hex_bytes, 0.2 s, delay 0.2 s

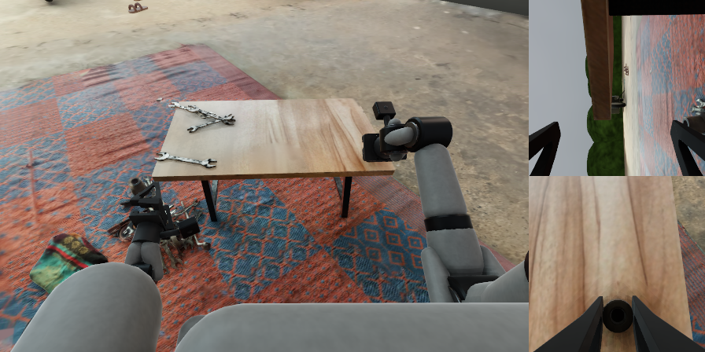R 286 469 545, -4 74 67, 100 1 5, 22. L -264 513 418, -3 0 100, -1 100 0, 89. Base. Camera 775, 0 72 69, 100 0 0

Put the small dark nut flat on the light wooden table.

7F47F480280D7F8802FFF80080080080080080002F800800800
